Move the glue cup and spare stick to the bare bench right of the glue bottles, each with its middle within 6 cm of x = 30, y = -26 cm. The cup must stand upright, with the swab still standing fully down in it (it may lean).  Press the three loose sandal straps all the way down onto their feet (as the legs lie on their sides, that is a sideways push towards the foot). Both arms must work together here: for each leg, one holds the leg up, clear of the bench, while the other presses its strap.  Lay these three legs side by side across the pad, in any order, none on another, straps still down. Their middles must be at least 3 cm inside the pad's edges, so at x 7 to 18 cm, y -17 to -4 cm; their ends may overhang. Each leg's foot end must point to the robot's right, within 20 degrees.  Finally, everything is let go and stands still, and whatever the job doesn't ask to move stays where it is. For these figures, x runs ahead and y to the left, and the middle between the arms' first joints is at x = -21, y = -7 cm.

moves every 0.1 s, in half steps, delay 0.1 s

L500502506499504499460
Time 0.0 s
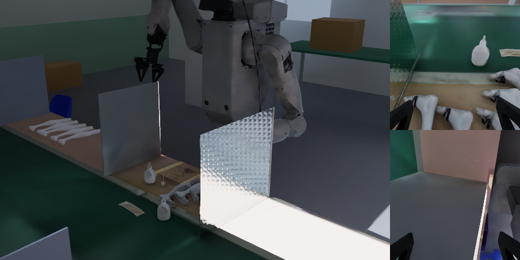C520 R437625756479595476563532571089e453512859 L513688628439536430424500565089e613677752

L494496514497510497460
L494500527496522493460
L495502539495530488465
L497506545492534485481
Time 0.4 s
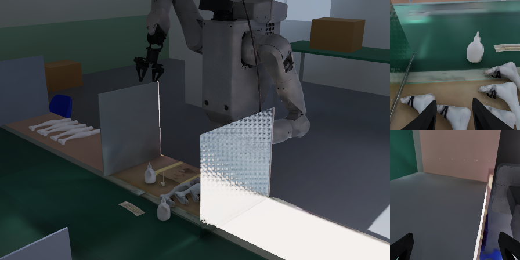C520 R437625756479595476563532571089e453512859 L512689632433539437433504574024e620675748

L497504548491536484495
L496506549491536484500
L496506549491538484500
L494506551492538483500
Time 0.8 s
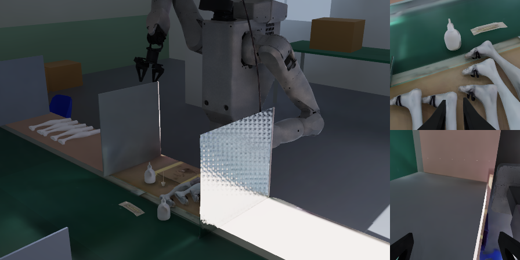C520 R437625756479595476563532571089e453512859 L512691639425544450451514586018e633671740

L496504549491538484500
L494502548492538485500
L496506549491536484500
L495504545488536484500
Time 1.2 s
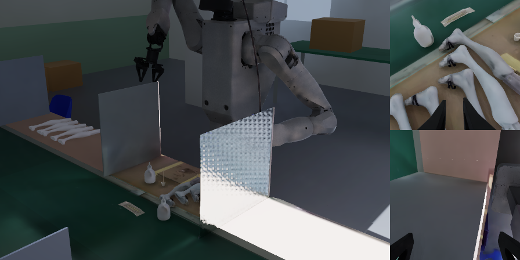C520 R437625756479595476563532571089e453512859 L511694648421552467476523594018e644666727

L492502545488538484500
L491502538487536485500
L488498535485536486500
L488498535485536486500
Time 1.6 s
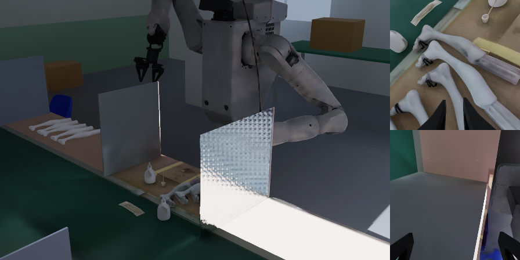C520 R437625756479595476563532571089e453512859 L511697656422560482502531595018e651661713

L489498536484536485500
L487498533482536486500
L488498535485536486500
L488498532485536486500
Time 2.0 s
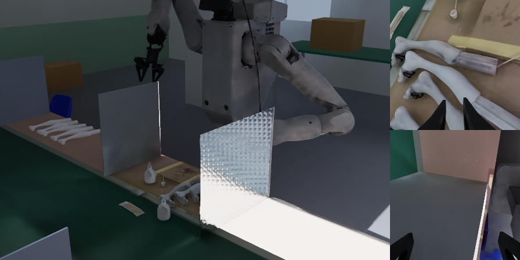C520 R437625756479595476563532571089e453512859 L510699663427568494528538588018e653656698

L488498532484536488500
L485498532484536488500
L487498533485536486500
L483496529484534485500
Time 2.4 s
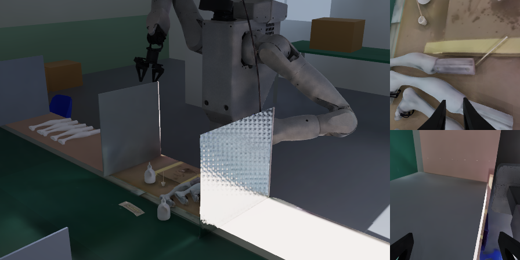C520 R437625756479595476563532571089e453512859 L508701670435576504553541575018e651653685

L479494524482534486500
L475492523484534488500
L473492521484534488500
L473494521484534488500
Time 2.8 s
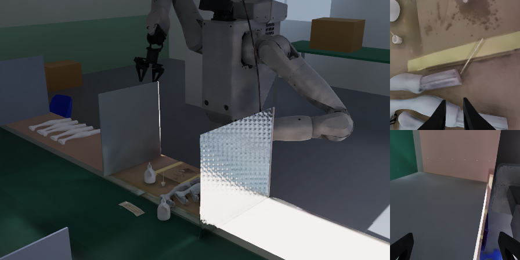C520 R437625756479595476563532571089e453512859 L506702676447584510573540556018e643654674

L473496524484534488500
L470496524484534488500
L470496527485534486500
L469496525485534486500
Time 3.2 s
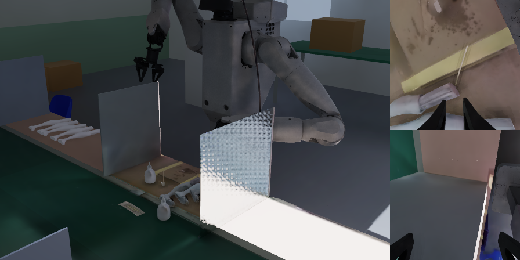C520 R437625756479595476563532571089e453512859 L503704682460591511588534532018e633657667

L469498525484534488500
L475506520488526492500
L479510516495516497500
L489514512496510496500
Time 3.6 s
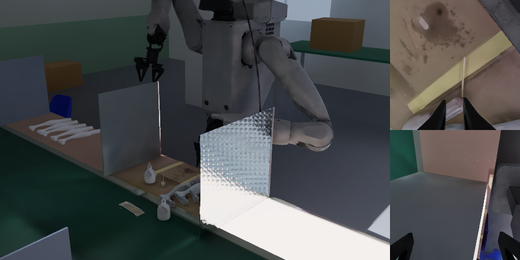C520 R437625756479595476563532571089e453512859 L498705685470595509595529512018e622660663

L496514514497510494500
L495512515499508499500
L494510508
L498512507500506500500
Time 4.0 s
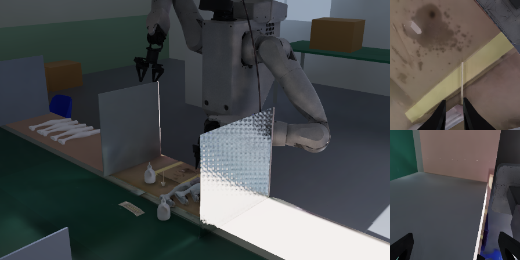C520 R437625756479595476563532571089e453512859 L498708686473596508596526508018e619662663

L499514511
L499508511
L498500510
L498498510
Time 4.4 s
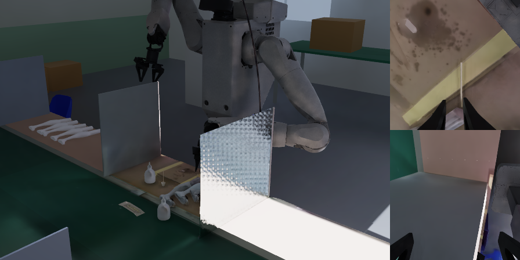C520 R437625756479595476563532571089e453512859 L498711686474596508596526507018e619662663

L498498510
L499498511
L499498511
L500500508
hold
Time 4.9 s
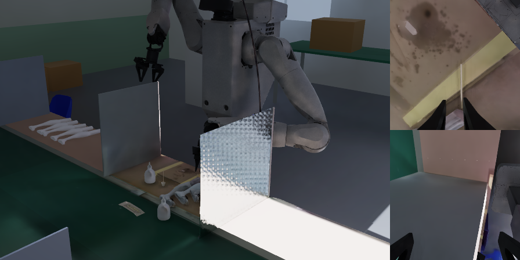C520 R437625756479595476563532571089e453512859 L498711686474596508596526506018e619662663

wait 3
L500504503
L500510506
L500512508
L501514510
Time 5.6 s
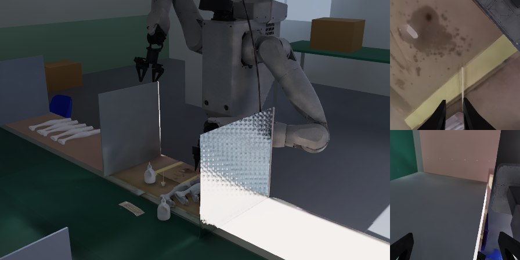C520 R437625756479595476563532571089e453512859 L497711687473596508596527505018e619662664

L501512507
L501514504
L501516501
L503516500
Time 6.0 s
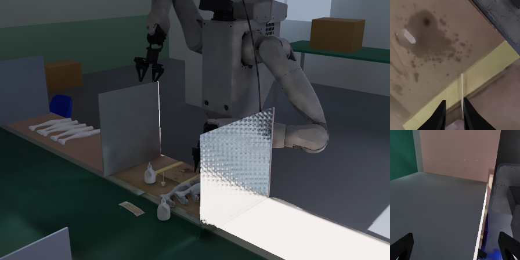C520 R437625756479595476563532571089e453512859 L497713688473596508596527505018e618663665

L504516502
L501514501
L501514501
L503512503
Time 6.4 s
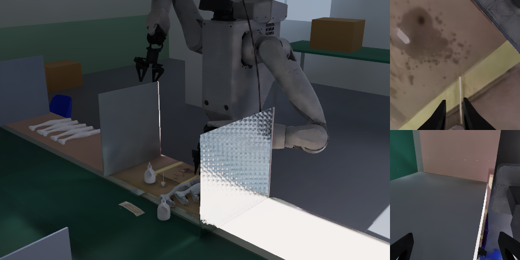C520 R437625756479595476563532571089e453512859 L497716688473596508596527505018e619663665

L504512502
L503512500
L503514500
L501514501
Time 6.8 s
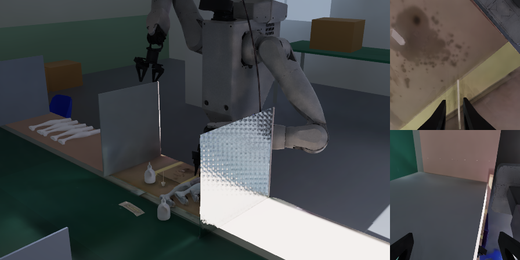C520 R437625756479595476563532571089e453512859 L497717688473596508596527505018e619664666

L501514501
L500500500
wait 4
L500508500499500493493
L500514500501500486493
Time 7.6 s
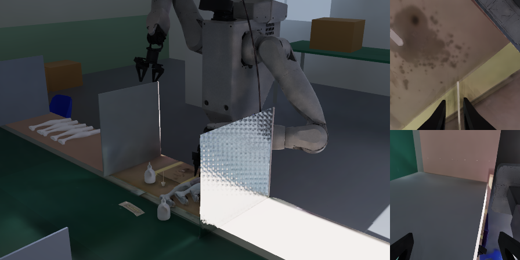C520 R437625756479595476563532571089e453512859 L497718688474596508596526505017e618664666

L499514501502500487500
L496510501500500492500
L496510498500500497488
L496510498500500500488
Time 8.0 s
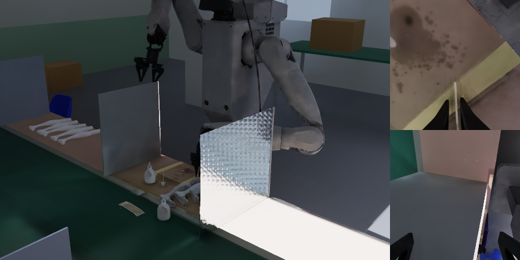C520 R437625756479595476563532571089e453512859 L498718688482598509598517504007e615665666

L492508500
L492508500
L492508500
L492496500498498507499
L492484500498498510499
L500464500499500511499
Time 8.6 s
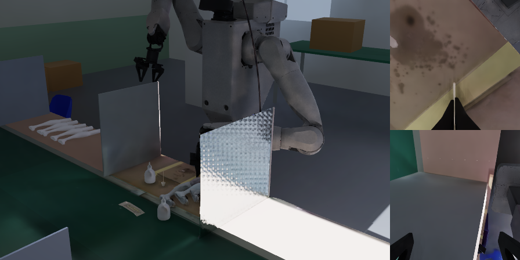C520 R437625756479595476563532571089e453512859 L497718688480598509598520504001e615665665

L506448500501500516499
L506464497499498511499
L510492499
L507504502
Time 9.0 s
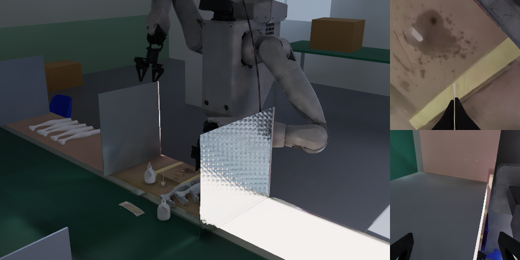C520 R437625756479595476563532571089e453512859 L496710688472596508596528504001e618663665

L504502502
hold
hold
L489500502503496500499
L473498506504492502499
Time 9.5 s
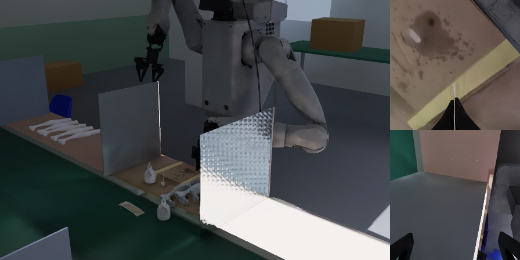C520 R437625756479595476563532571089e453512859 L496711688472596508596528505001e618664665

L446496511510486505499
L427492514512482508499
L428492513512484508499
L428490516511484509499
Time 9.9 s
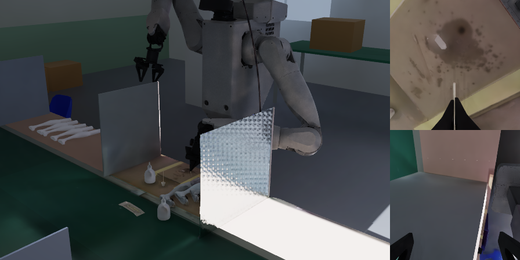C520 R437625756479595476563532571089e453512859 L486711691468594512594529518001e610669670

L423490513511480509499
L418490514512480508499
L443490511508488506499
L443488508507488505499
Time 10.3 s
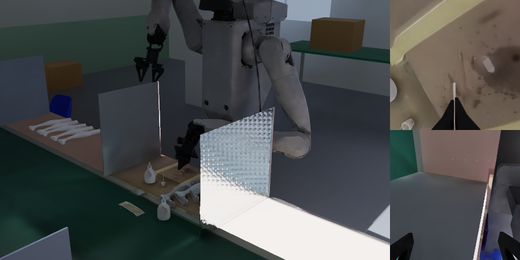C520 R437625756479595476563532571089e453512859 L474711693463592514590531530001e601674675

L436490506510484502499
L417488509512480505499
L440486511510488505499
L444488512508490500499
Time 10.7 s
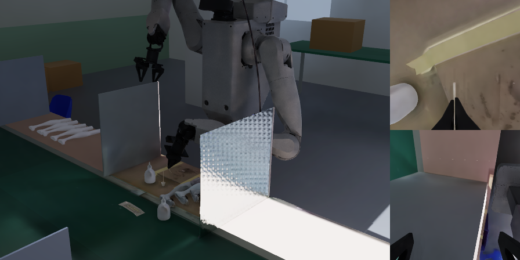C520 R437625756479595476563532571089e453512859 L461709695459590516585531543001e590678680

L436492506511486498499
L417488507513482496499
L440482508510490499499
L441482509510490499499
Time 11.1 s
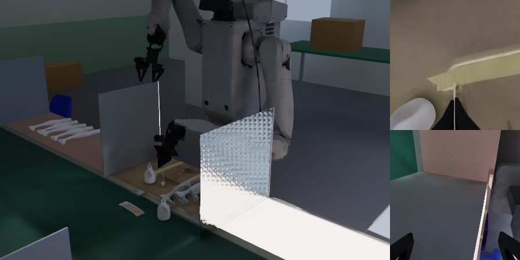C520 R437625756479595476563532571089e453512859 L451709695460590517581526553001e579680684

L437490505512486495499
L422492508513484494499
L443484511510492499499
L444496510508490500499e445502541
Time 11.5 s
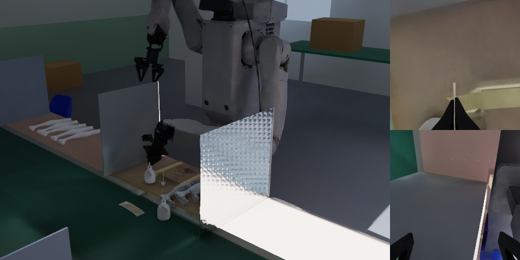C520 R437625756479595476563532571089e453512859 L440708697462590521577519561001e567680688

L440514505510486496499e440502550
L454538512509490495499
L475542523507498499499
L491532508
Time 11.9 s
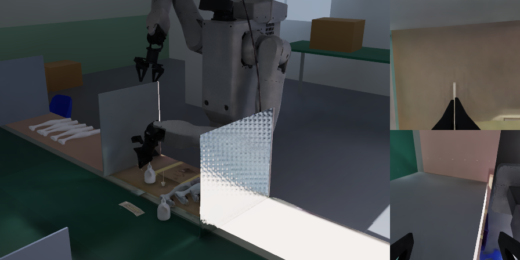C520 R437625756479595476563532571089e453512859 L429712698461589523572514568001e558680695

L500526500
L500510500500500500514
L500500500500500500513
L497498500500500500510e498502510
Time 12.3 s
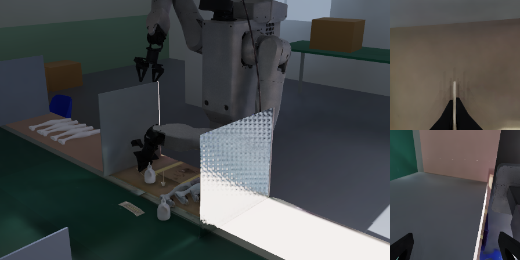C520 R437625756479595476563532571089e453512859 L430716697461589523572514568008e558680696

Le498502510
hold
L501500504
L501488501
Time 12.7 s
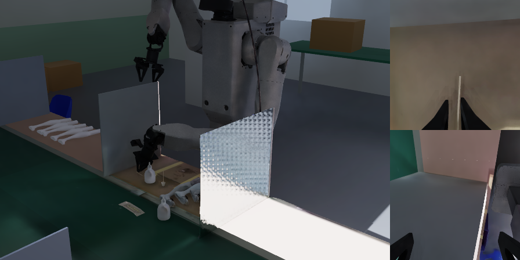C520 R437625756479595476563532571089e453512859 L429715697461589522571514569013e558681697

L500476500
L499452499
L497434497
L493450490
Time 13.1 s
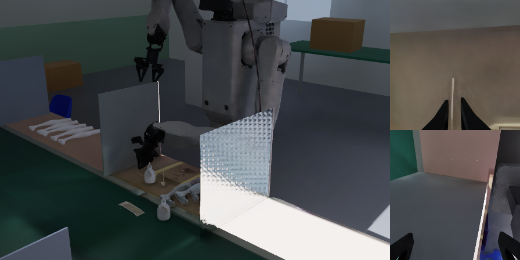C520 R437625756479595476563532571089e453512859 L430711699463589524572512568013e557680697

L495478486e493498501
L501498489e498502507
hold
L500502506
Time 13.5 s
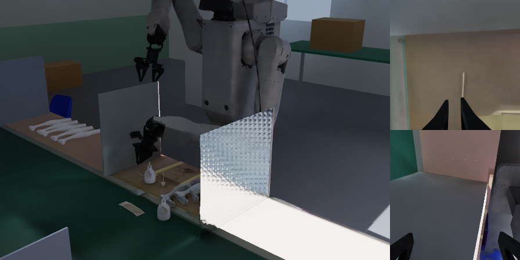C520 R437625756479595476563532571089e453512859 L430705696461589522571514569013e556680695

hold
hold
hold
hold
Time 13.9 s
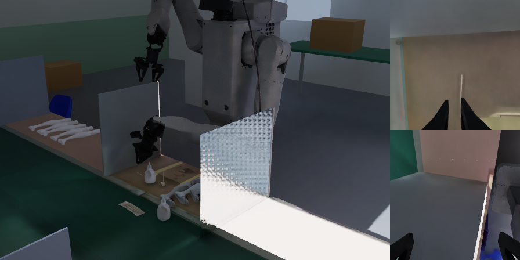C520 R437625756479595476563532571089e453512859 L429705697461589522571514569013e556680696

hold
L512494495500500503517
L523488490497500505517
L546482480495500510509
L563478471494498511500
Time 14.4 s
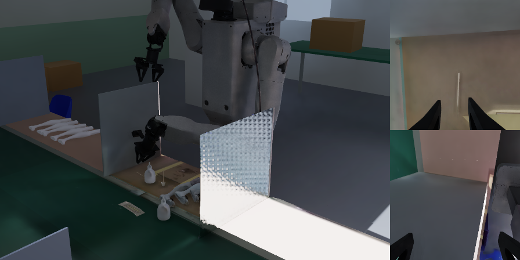C520 R437625756479595476563532571089e453512859 L432704697459588522572516568029e559681696

L561484469494496511500e570514512
L560486471495498510500e567512515
L561484472495498510500
L564480470495500510500
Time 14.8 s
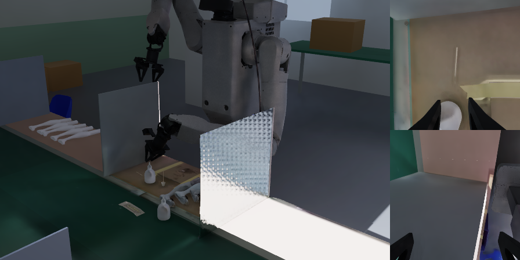C520 R437625756479595476563532571089e453512859 L443699691452586519569523569029e572683697

L561490451498496504500
L557498441
L553500445501498501500
L551504443504498499500
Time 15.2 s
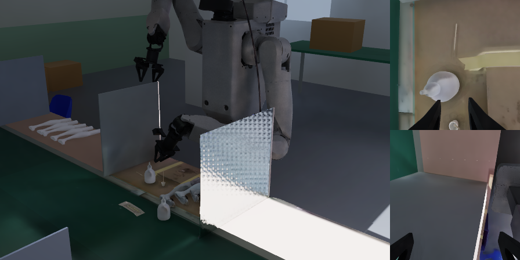C520 R437625756479595476563532571089e453512859 L454697682449584517566526570029e583683695

L548508446504496496500
L538506450503496495500
L529504461
L522508470503500497500
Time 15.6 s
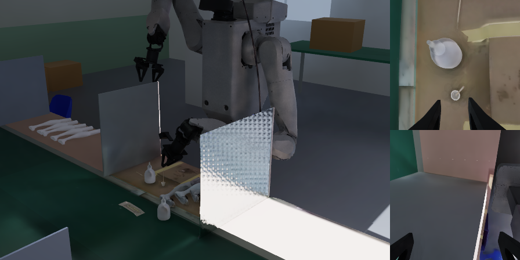C520 R437625756479595476563532571089e453512859 L462697672450584518565523572029e589682692

L519512473
L517516477503498497500
L515514478
L512510484
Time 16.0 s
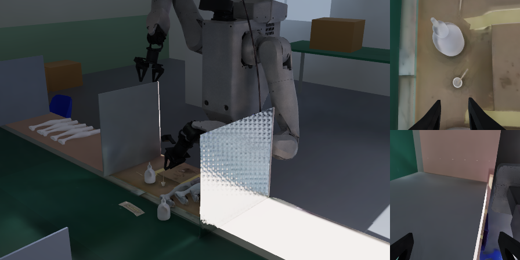C520 R437625756479595476563532571089e453512859 L465699667450585520565521573029e591681690

L509508486501500499500
L505510488
L502512490
L500514492e505496490
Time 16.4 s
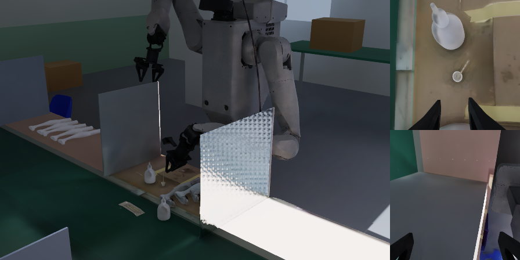C520 R437625756479595476563532571089e453512859 L466701665451585521565520573029e592681690

L500508494e505496490
L502504493
L500498494
L500498494
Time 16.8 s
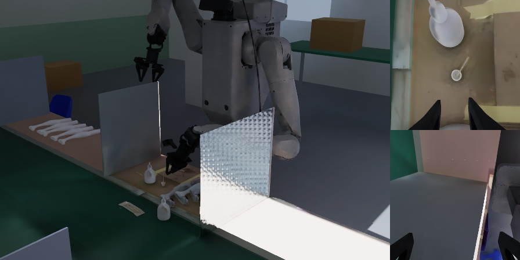C520 R437625756479595476563532571089e453512859 L467703665451585521565519574029e592681689

L502500496
L502498496
L502498496
hold
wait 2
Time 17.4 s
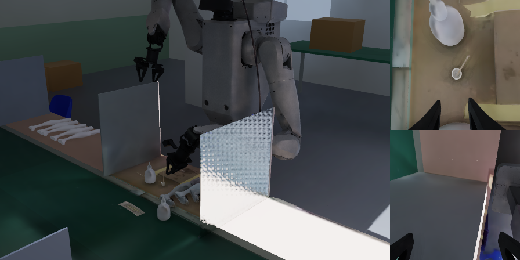C520 R437625756479595476563532571089e453512859 L467703665451585521565519574029e593681689

L496504501
L493510504
L491512505
L490512507501498499500
L488510508
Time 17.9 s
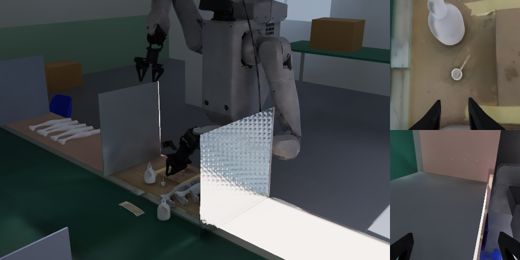C520 R437625756479595476563532571089e453512859 L466705665452585521565519574029e592681689

L488510508
L490508504
L491510502
L490510504
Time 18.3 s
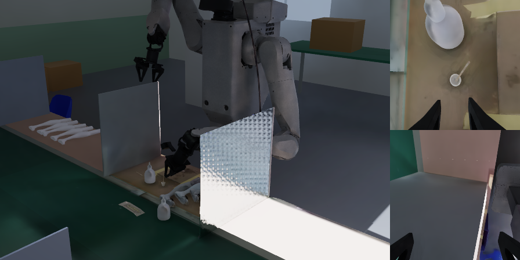C520 R437625756479595476563532571089e453512859 L465707666452585521565518574029e591681690

L488512505
L488512505
L488512505
L490510504
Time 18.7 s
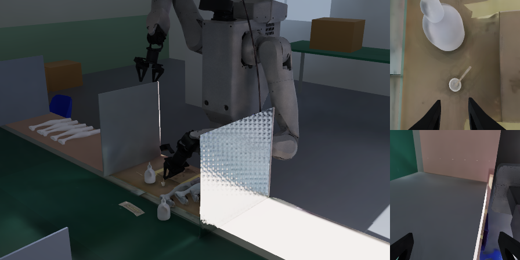C520 R437625756479595476563532571089e453512859 L463710667452585521564518574029e590682692

L488510505
L488510505
L490510504
L490508504
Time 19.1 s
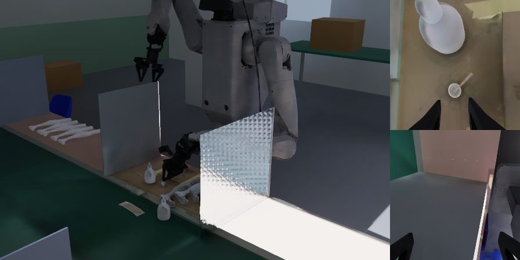C520 R437625756479595476563532571089e453512859 L462712668452585521564518574029e589682692

L490510501
L489512502
L490510504
L490508504
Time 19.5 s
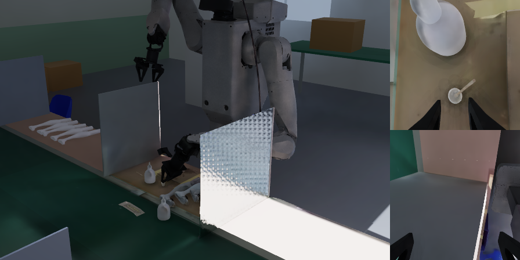C520 R437625756479595476563532571089e453512859 L461714668452585521564518574029e588682693

L490508504
L490510504
L490508504
L491508502
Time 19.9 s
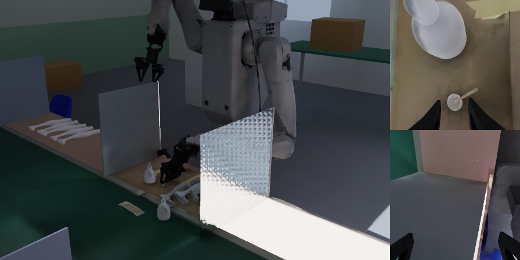C520 R437625756479595476563532571089e453512859 L460716669452585521564518574029e587683694

L490506501
L493508501
L494508503
L496510501
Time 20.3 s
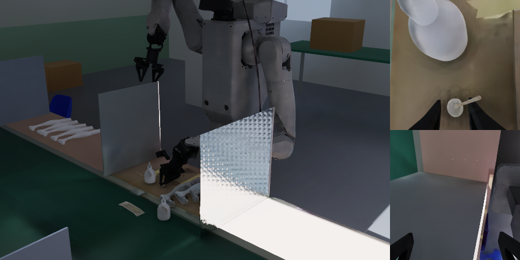C520 R437625756479595476563532571089e453512859 L459718669452585521564518574029e587683694

L499510501
L499512501
L499514501
L500500500
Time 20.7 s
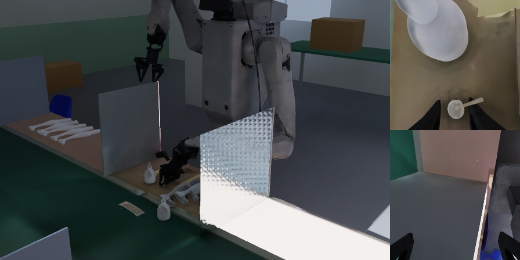C520 R437625756479595476563532571089e453512859 L459718669451585521565519574030e587683694

L500500500
hold
hold
L500498500
L500496500
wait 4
L503500500500502500495
L504500499499502499495
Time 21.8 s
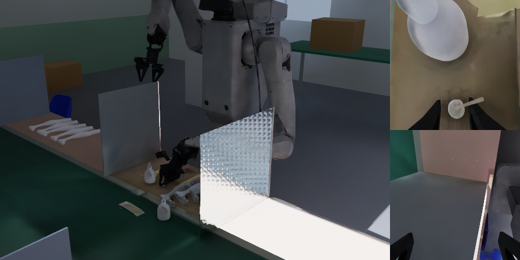C520 R437625756479595476563532571089e453512859 L459718668451585521565519574029e587683694

L501502501
L499502501
L498502504501500501495
L500500506501500501495
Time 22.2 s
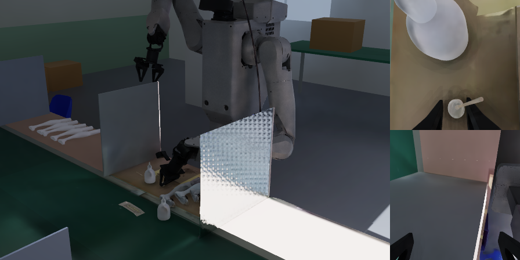C520 R437625756479595476563532571089e453512859 L459718668452585520565519573024e587683694

L501500504501502501492
L500502503500502500492
L500502503500500500493
L499498501500500500494
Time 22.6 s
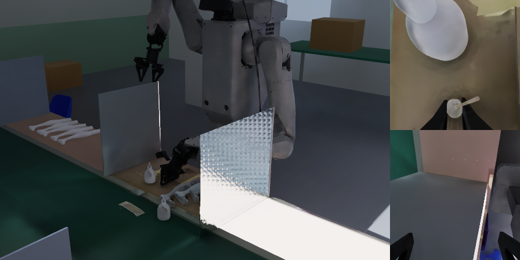C520 R437625756479595476563532571089e453512859 L459718668452585520565519573015e587683694

L500498503500500500495
L501500501500500500495
L500496500500500500506
L500490500
